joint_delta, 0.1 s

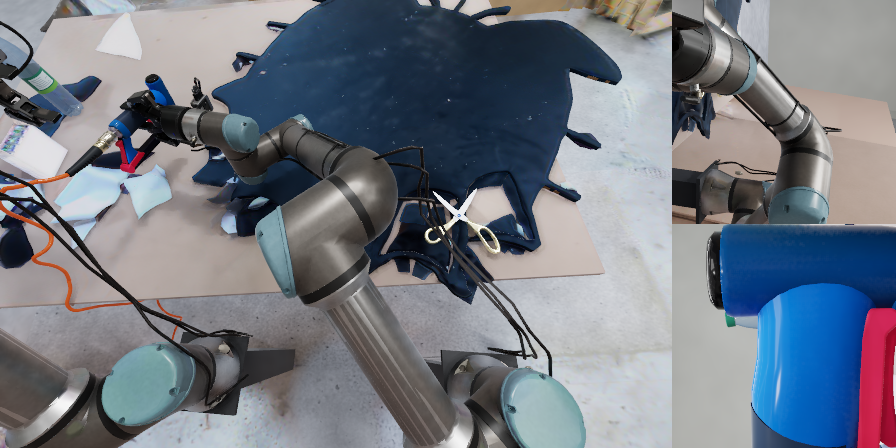R joints 129 -24 55 -205 -53 -84, 550 521 225, 23 97 -9, -18 -5 -98, 49. L joints 124 -53 50 -11 -134 -104, 432 534 391, -19 -97 -16, 5 -17 98, 88. Camera 70 -23 741, 39 7 -92, 7 -100 -5

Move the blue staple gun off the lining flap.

R506521495412535502460
